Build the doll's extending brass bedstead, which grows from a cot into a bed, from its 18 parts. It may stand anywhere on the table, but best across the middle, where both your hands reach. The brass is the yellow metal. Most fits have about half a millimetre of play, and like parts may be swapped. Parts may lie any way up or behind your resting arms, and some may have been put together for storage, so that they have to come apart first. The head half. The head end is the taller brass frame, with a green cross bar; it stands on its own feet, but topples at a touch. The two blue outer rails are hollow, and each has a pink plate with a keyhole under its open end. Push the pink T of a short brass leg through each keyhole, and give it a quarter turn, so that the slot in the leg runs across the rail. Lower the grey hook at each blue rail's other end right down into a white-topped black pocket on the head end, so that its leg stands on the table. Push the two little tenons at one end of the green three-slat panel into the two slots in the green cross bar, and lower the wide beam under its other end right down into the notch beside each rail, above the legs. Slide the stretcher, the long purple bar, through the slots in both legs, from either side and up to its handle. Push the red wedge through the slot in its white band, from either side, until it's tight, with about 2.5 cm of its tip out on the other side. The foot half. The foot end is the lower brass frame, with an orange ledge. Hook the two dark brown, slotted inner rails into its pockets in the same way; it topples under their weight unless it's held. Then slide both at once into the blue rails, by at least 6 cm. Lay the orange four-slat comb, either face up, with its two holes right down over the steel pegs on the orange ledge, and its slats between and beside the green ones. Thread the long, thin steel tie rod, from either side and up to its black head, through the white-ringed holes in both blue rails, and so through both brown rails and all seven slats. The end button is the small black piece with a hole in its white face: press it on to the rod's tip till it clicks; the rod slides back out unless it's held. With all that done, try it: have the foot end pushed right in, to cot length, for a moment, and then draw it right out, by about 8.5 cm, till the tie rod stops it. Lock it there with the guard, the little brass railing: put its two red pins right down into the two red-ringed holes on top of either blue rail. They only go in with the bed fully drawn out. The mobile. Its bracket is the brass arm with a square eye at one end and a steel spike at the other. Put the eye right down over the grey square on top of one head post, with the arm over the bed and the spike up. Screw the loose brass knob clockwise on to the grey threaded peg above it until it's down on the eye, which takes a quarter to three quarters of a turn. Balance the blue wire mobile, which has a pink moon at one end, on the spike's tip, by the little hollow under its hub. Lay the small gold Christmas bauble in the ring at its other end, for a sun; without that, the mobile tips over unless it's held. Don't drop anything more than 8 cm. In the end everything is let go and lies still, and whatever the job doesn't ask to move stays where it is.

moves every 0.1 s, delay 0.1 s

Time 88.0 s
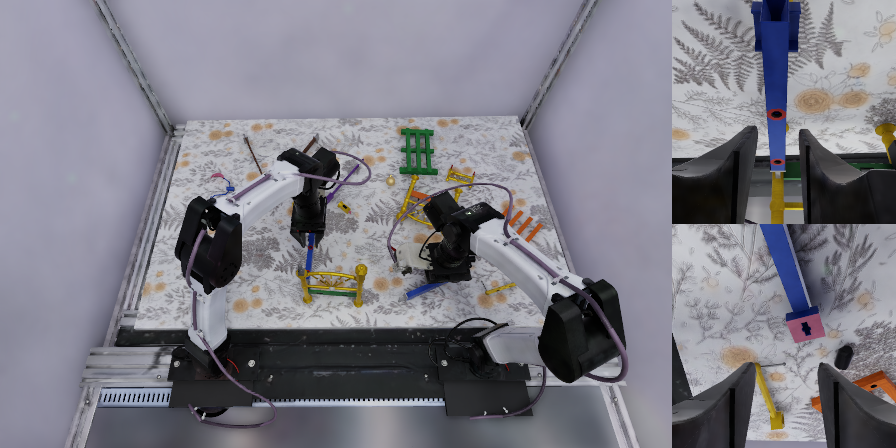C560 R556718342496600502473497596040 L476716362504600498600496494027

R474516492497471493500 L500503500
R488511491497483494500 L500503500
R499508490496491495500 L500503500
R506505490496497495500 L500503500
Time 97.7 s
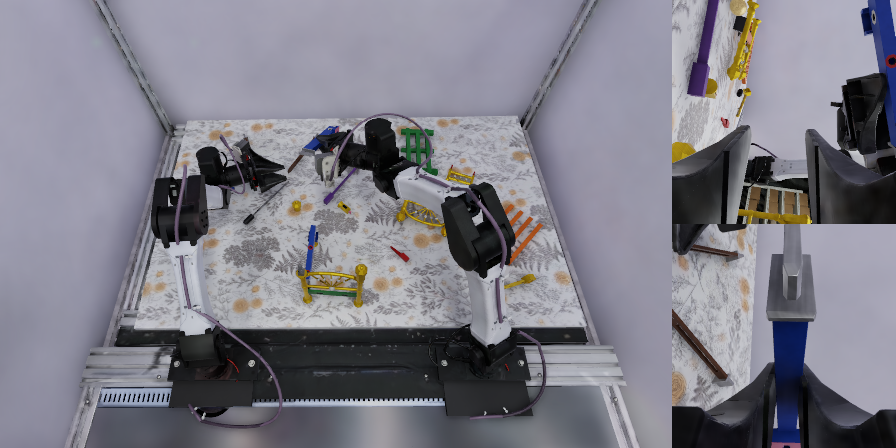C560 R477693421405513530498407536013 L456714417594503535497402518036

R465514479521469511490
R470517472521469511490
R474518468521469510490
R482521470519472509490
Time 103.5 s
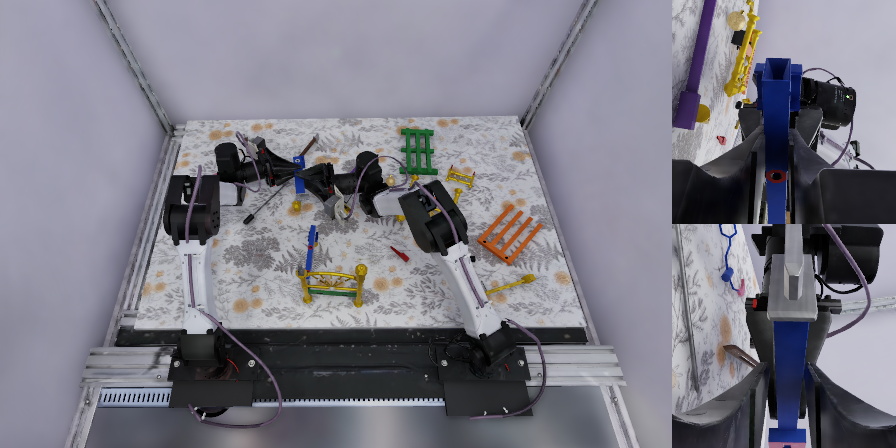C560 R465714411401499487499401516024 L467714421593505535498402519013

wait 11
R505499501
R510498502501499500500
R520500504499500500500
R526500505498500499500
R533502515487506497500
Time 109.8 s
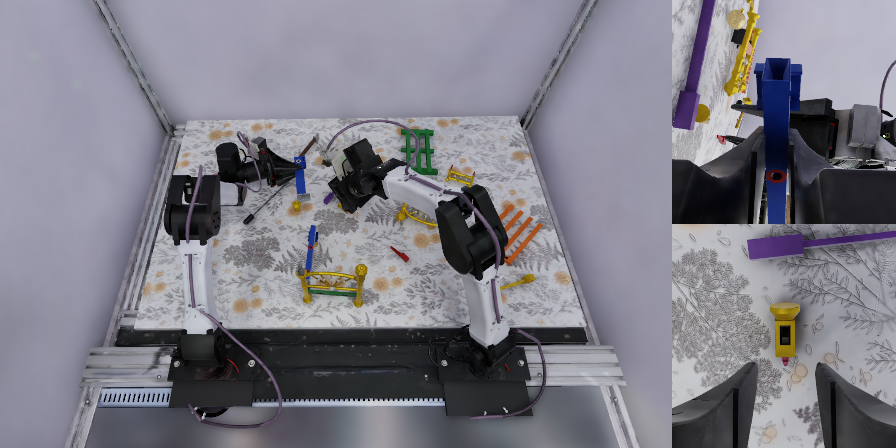C560 R501728398458582539567498574037 L467714421594505535498402519013

R489517510
R489518510
R491518508
R492519506500499499500
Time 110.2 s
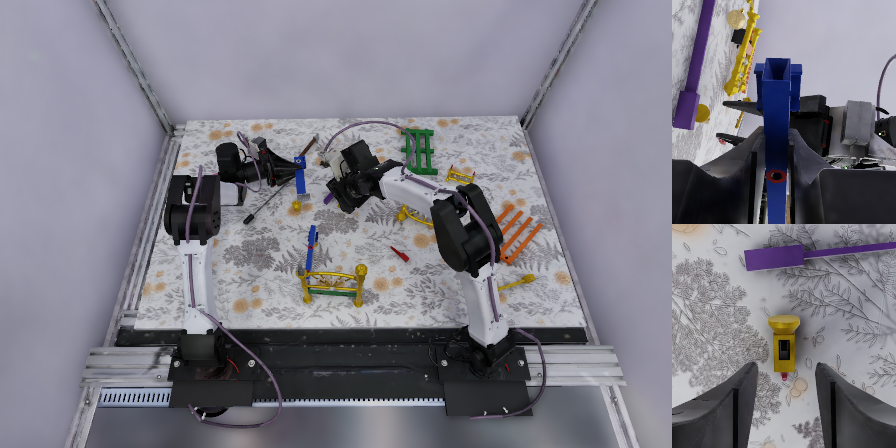C560 R499730400458582540567498575037 L467714421594505535498402519013

R492519506
R491518506
R492517505
R494515504
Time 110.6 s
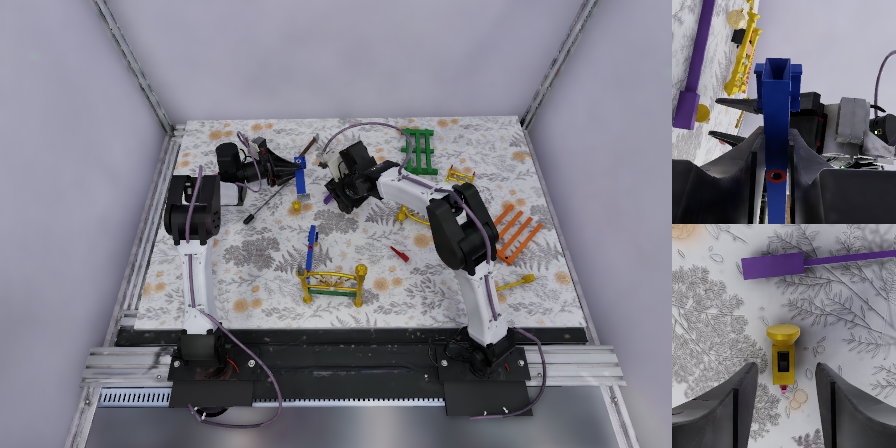C560 R498732400458582540567498575037 L467714421594505535498402519013

R494513503
R495512504
R495512503
R495512503
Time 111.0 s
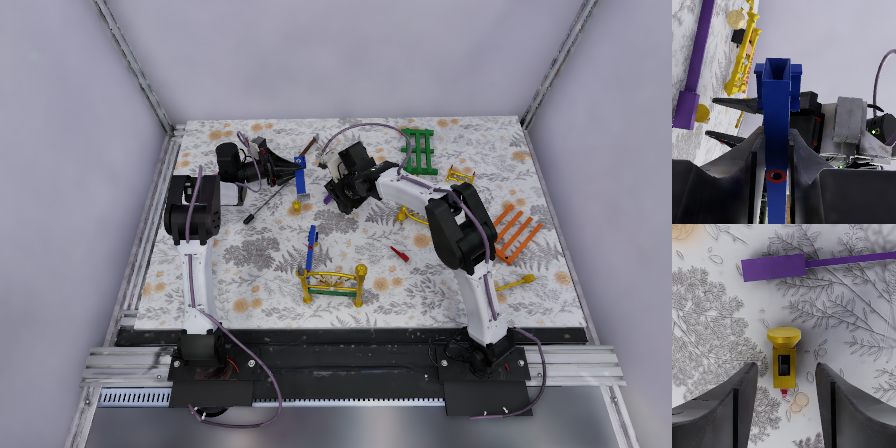C560 R498733401458582540566498575037 L467714421594505535498402519013

R495511502
R497508501
R498502501
R499498502
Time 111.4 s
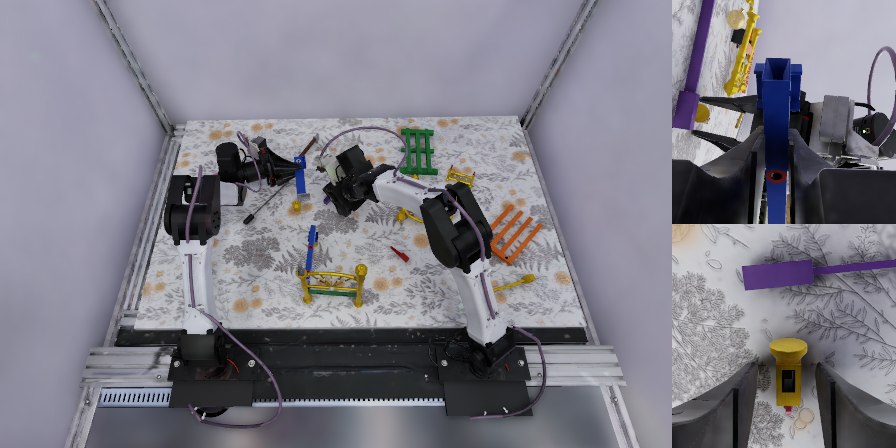C560 R497736401459582539566498575037 L467714421594505535498402519013

R500497502
R501498501
hold
hold
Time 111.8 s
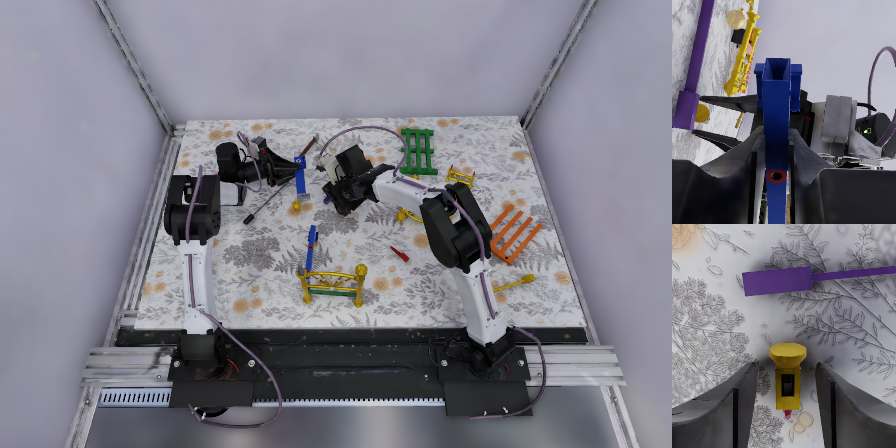C560 R496735401458582540566497575037 L467714421594505535498402519013

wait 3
R501499500499500500462
R501499499499500500462
R500499499499500500475
R500500499499500500487
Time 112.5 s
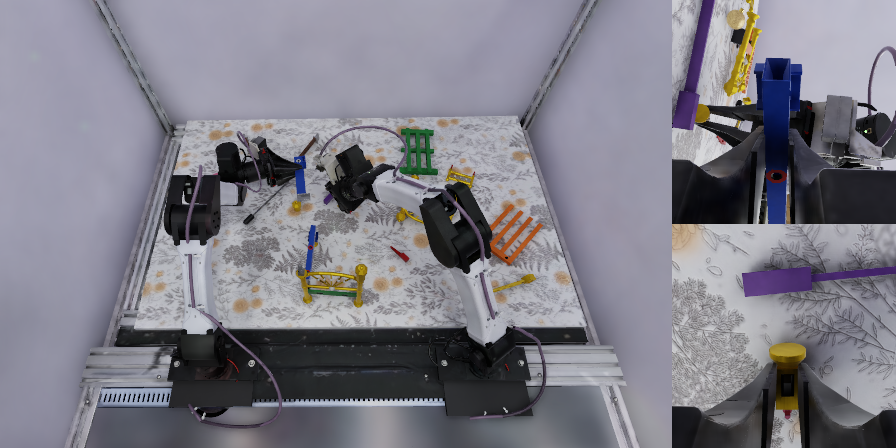C560 R496735401458582540566497575014 L467714421594505535498402519013

R501499499499500499487
R501500499499500499487
hold
R501502498
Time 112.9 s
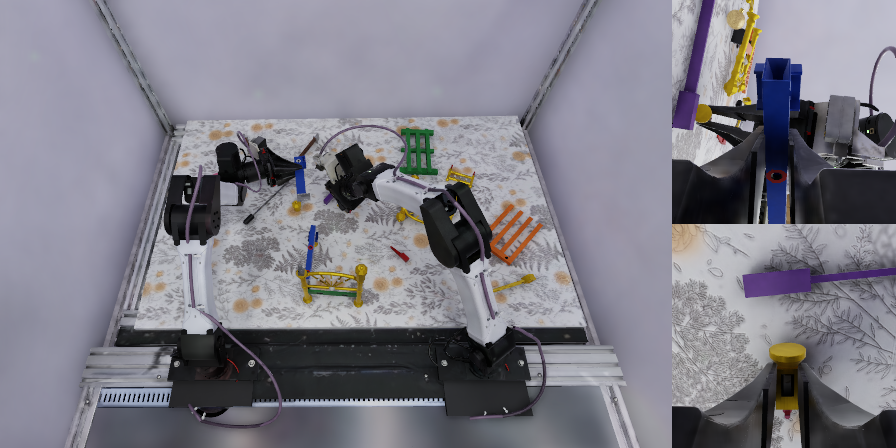C560 R496734401458582540566497575014 L467714421594505535498402519013

R501502499
R501502499
hold
hold
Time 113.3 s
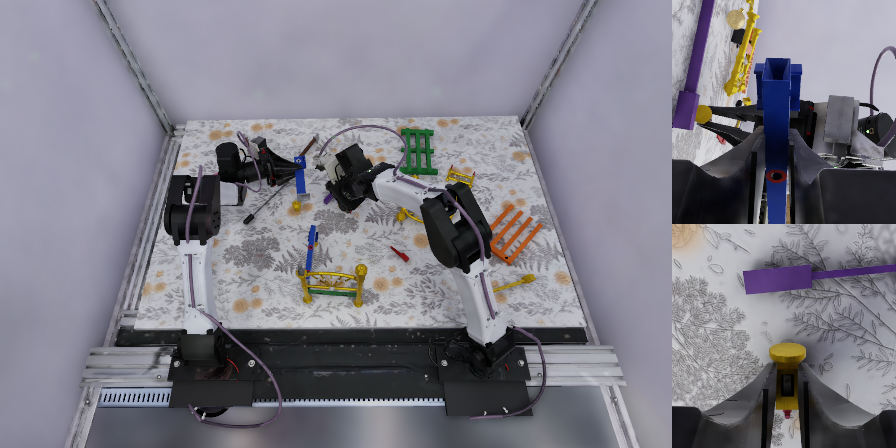C560 R497735401459582539566498575014 L467714421594505535498402519013

hold
R502500498499500499490
R503498495498500499490
R509487496497502498490 L500502501
R513476498497503498490 L500503501499499501490
R531459505497509499490 L510498506504496507490
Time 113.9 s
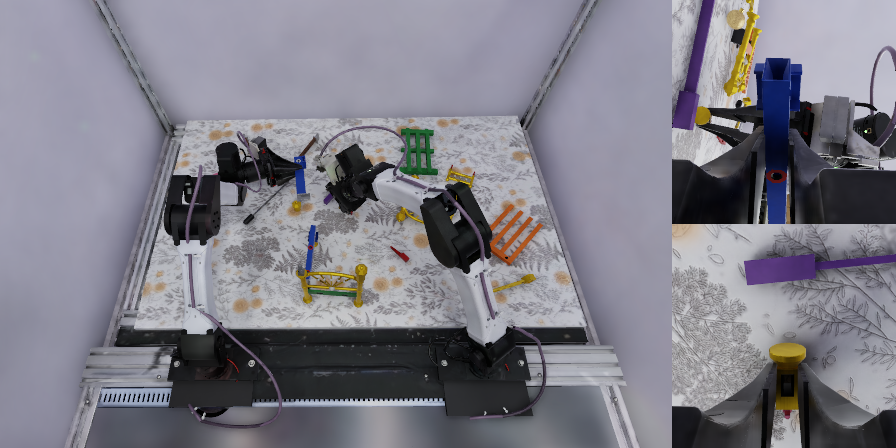C560 R498734399460584536566499575014 L467714421594505535498402519013

R548446511498515499490 L521494511509493513490
R568436513498521499490 L544485509520494522490
R578425513499524500490 L564478505528496529490
R579422506500525501490 L575482496533500535490
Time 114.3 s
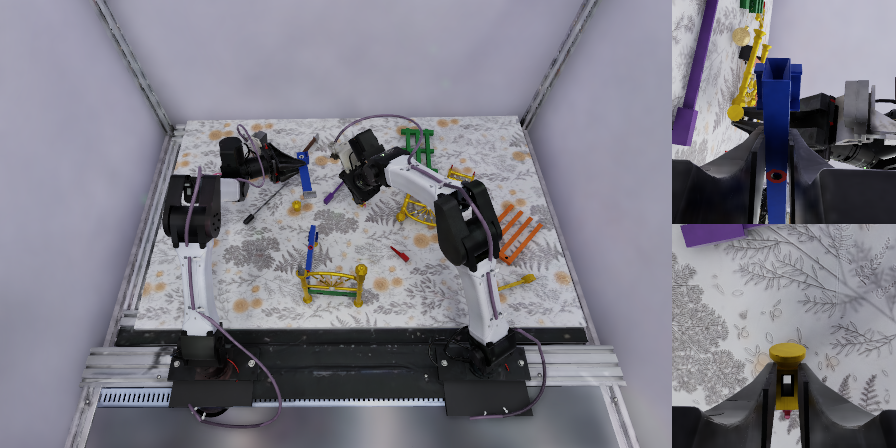C560 R513723404468587538577499564014 L475709422591513540511401507013

R578425497499524501490 L574489490535501538490
R577431486498524500490 L560502486534502540490
R577436479497524500490 L548512484532502541490
R576439471496525500490 L537516481531504542490
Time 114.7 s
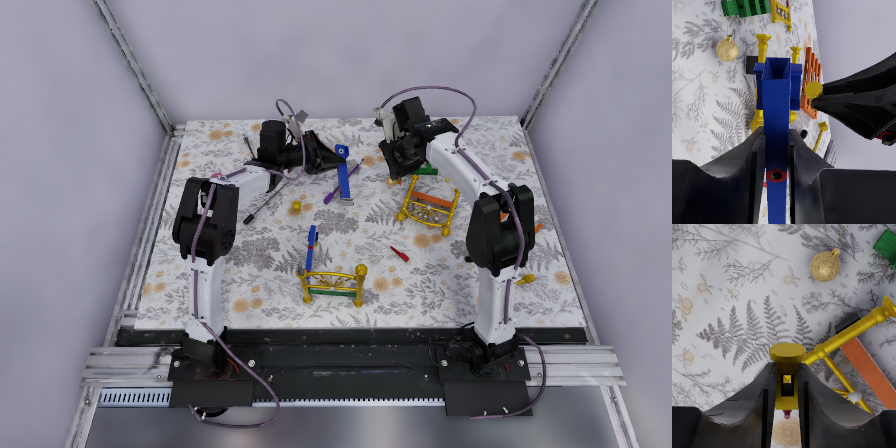C560 R536703406478587545589499545014 L501702414588527540540413471013

R576440465496525500490 L530515479531506543490
R573440458497526500490 L523510476531509543490
R571442452497526500490 L520505474532511542490
R559449450497524504490 L515502471532514542490
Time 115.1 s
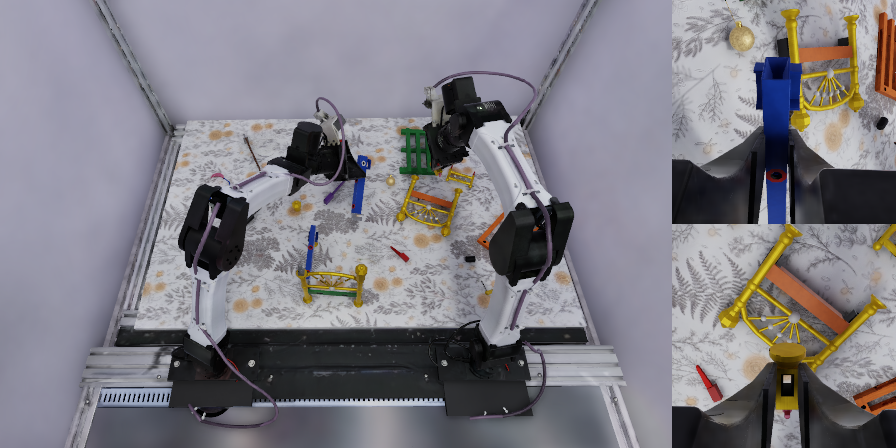C560 R559687398490588547598500521014 L512704405578546542562444446013

R548455451497522509490 L509502471531515542490
R530478459493520515490 L504500473530516542490
R516497466490518521490 L500498473530517541490
R502511473488516526490 L497496474529519541490
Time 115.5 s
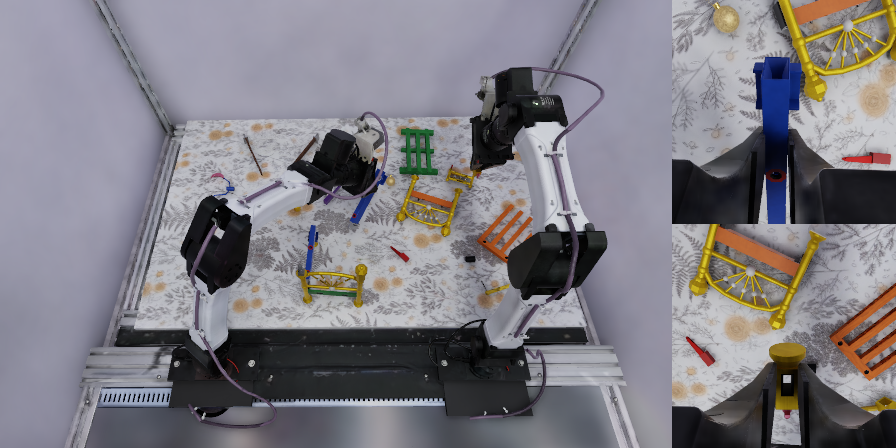C560 R573677388494588546600508499014 L518703394567560543563485424013

R495519477487516529490 L494494474529520541490
R490522479486516531490 L493490476529521540490
R487520481486517532490 L492489477529521540490
R485517486488518532490 L495488480528522539490
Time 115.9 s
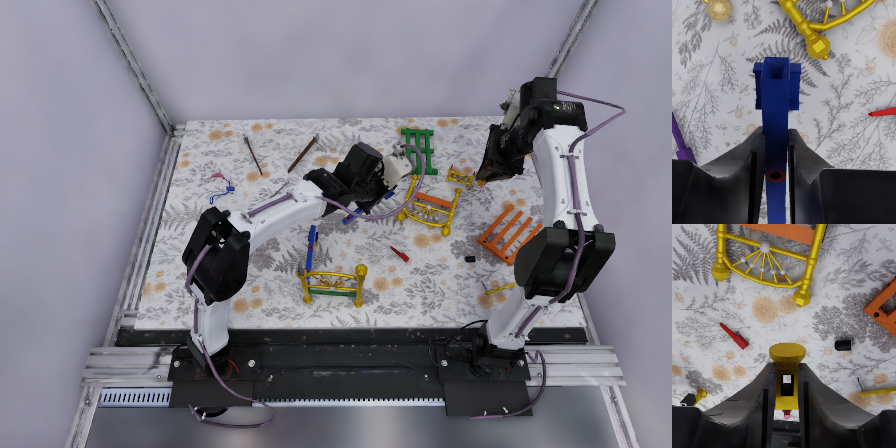C560 R575682384479590539593530481014 L519701383555570546543524413013

R483516489488518532490 L498487484528522537490
R481515494489519532490 L503493490522518530490
R481513500491519532490 L505501495517514524490
R480512505491520532490 L503503501511508516490
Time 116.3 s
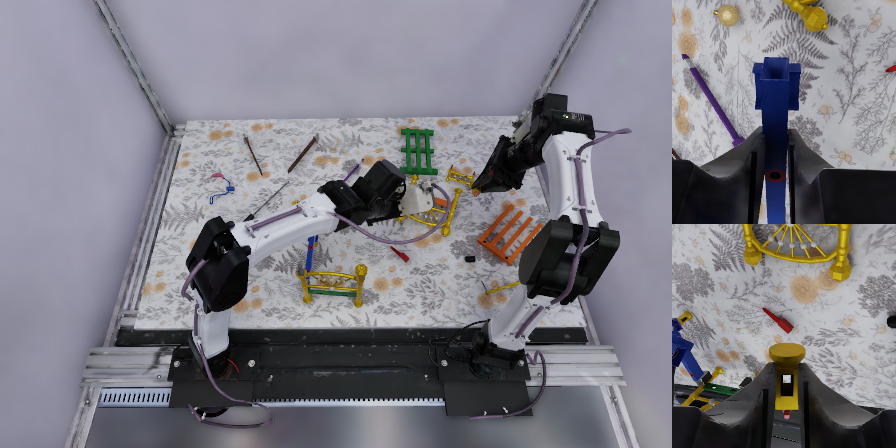C560 R572687381463587534578549460014 L521697377546573550514550414013

R479512508491521532490 L501507504507504511490
R477512511491521532490 L499511506504501509490
R475514514491521532490 L499512505503500507490
R469516517491520533490 L500512505502500506490
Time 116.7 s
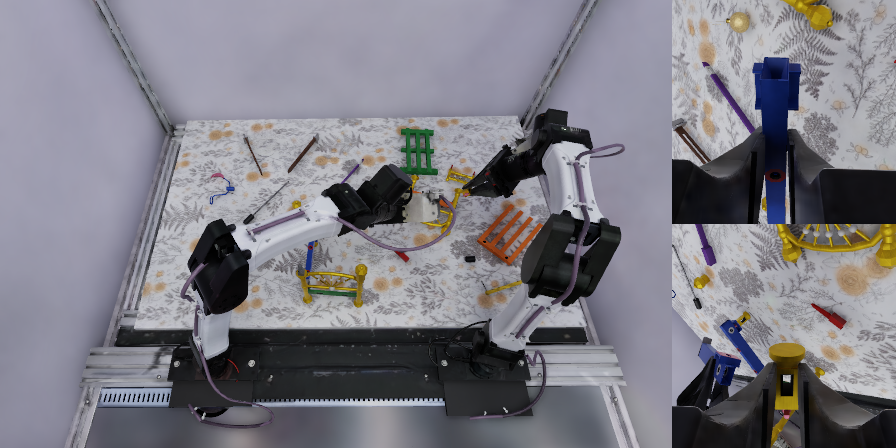C560 R567691384449579535554561442014 L521696376545573552508555417013

R464517520491519533490 L500512504501500506490
R456519520491517531490 L501512504501500505490
R449520519491515530490 L501512503500500504490
R441520514492511527490 L500510501500500503490
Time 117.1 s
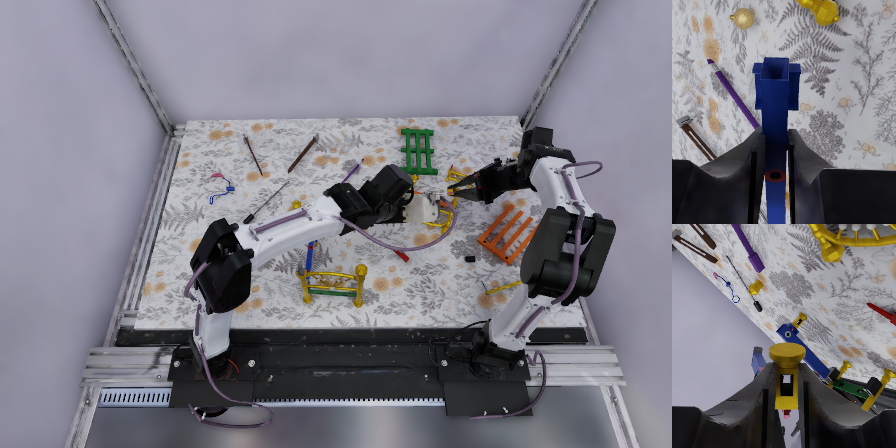C560 R558699389439569539526564428014 L521698378542573553506556418013

R439519510493509525490 L499504501
R439516504495506522490
R440514499496504519490
R450511492496501515490
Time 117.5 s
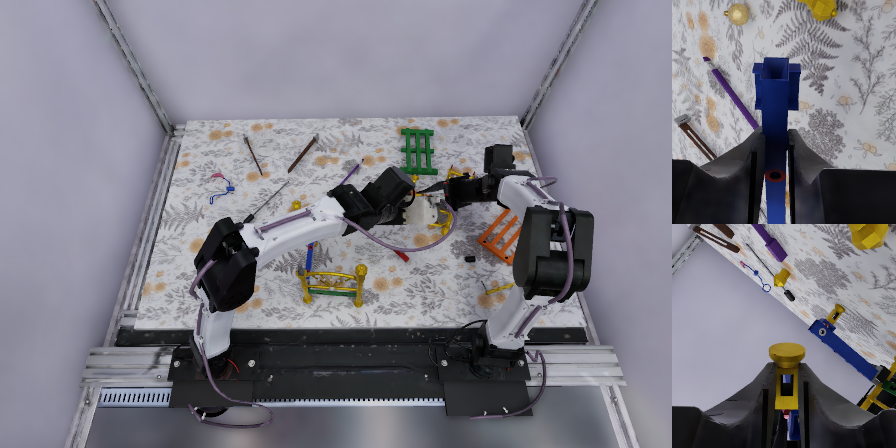C560 R540707389430561538511562422014 L521699378541574553505556418013

R461508487496499512490
R478503490497499509490
R489501492498499506490
R495500494498499505490
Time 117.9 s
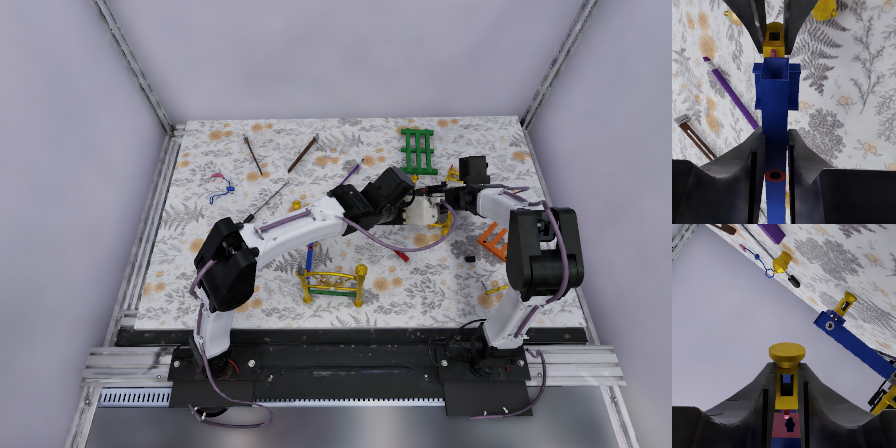C560 R531709388427557537508561421014 L521699378541574553505556418013

R496501493498499504490
R497501492498499504490
R497502492498499504490
R497502492498499504490
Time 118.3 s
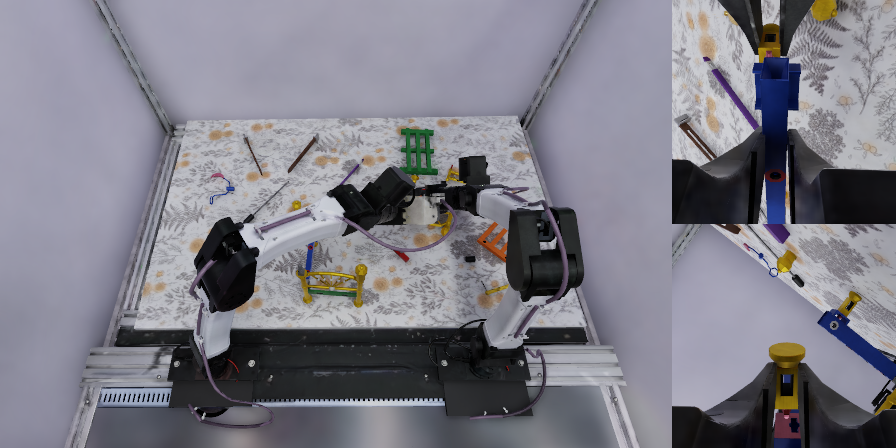C560 R530709387426556537506560421014 L521699378541574553505556418013

R498501494498499503490
R498499497
R499498499
hold
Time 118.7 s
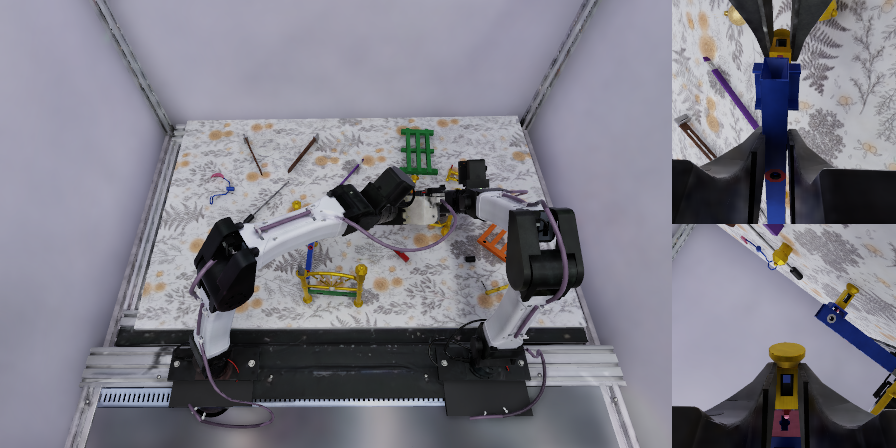C560 R530709386424555535505559420014 L521699378541574553505556418013

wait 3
R499499500
R498499500
R496498499500499500490
R495497498
R495497497
R495496497
R497496498
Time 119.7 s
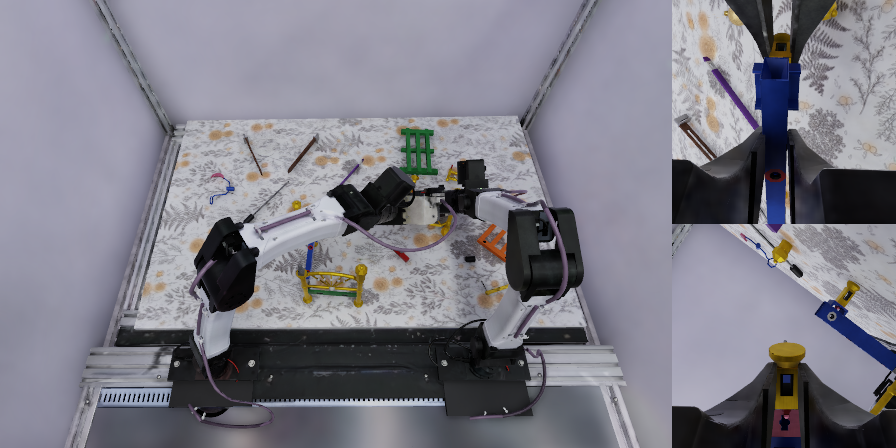C560 R529709386424555535506559419014 L521699378541574553505556418013

R498496499
R498496499
R498496499
R498496499
R499496499
R500498500
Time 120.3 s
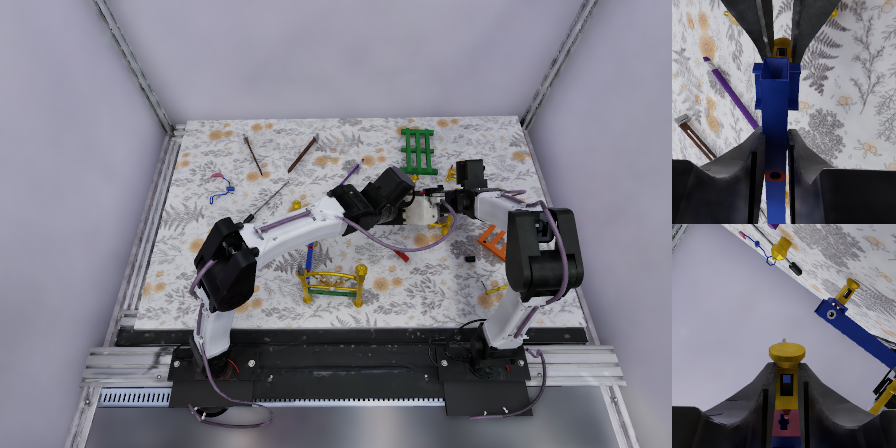C560 R528708386423554535506560420014 L521699378541574553505556418013

hold
hold
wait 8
R500501500
hold
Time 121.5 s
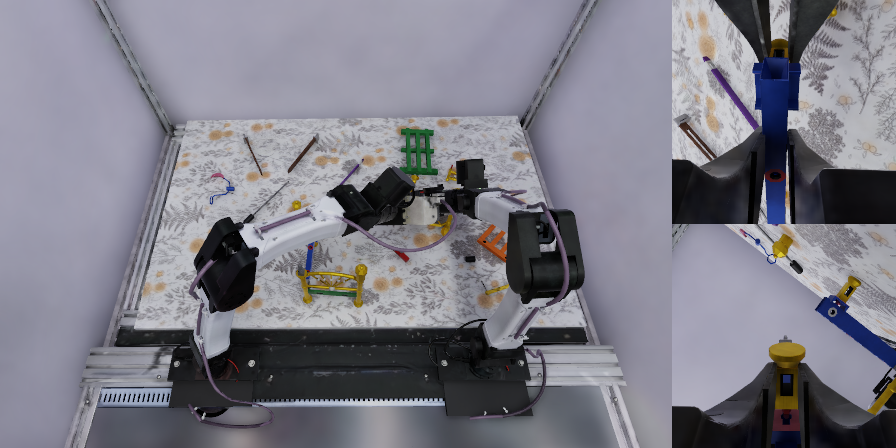C560 R528708385424554535506559420014 L521699378541574553505556418013

R500499499
R499497498
R499496497
R498494496
R498493495
R498492494
R498493495
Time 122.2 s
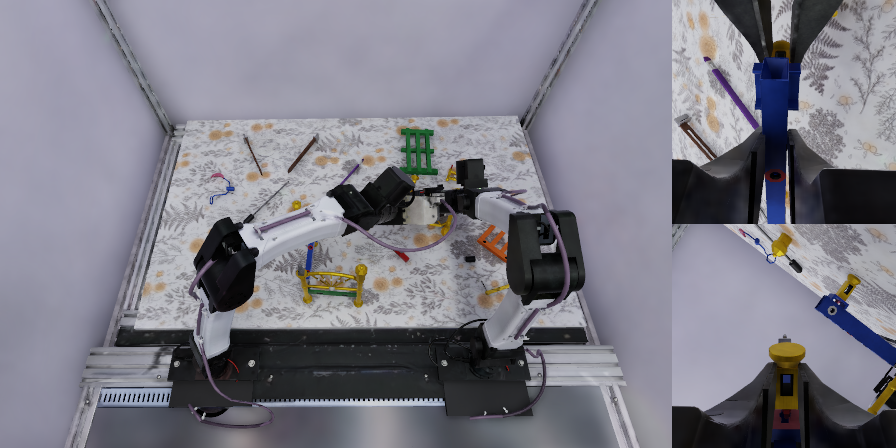C560 R528706385424554535506560420014 L521699378541574553506557418013

R499496495
R499497496
R499498496
R499498497
